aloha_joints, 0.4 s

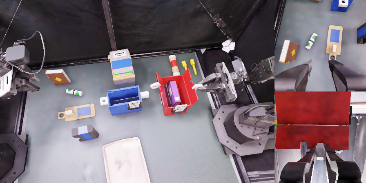R joints -110 -3 71 68 88 -160, 152 -312 138, 2 99 -17, -100 2 -1, 10. L joints 58 -26 36 -19 62 52, 213 269 201, 7 -42 -91, -99 -16 0, 27. Camera -122 -38 732, 43 -6 -90, -14 -99 0
[1.018, -0.455, 0.626, -0.329, 1.076, 0.916, 0.51, -1.916, -0.056, 1.238, 1.193, 1.534, -2.793, 0.19]

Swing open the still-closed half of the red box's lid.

[1.018, -0.455, 0.626, -0.329, 1.076, 0.916, 0.50, -1.921, -0.043, 1.240, 1.200, 1.533, -2.793, 0.42]
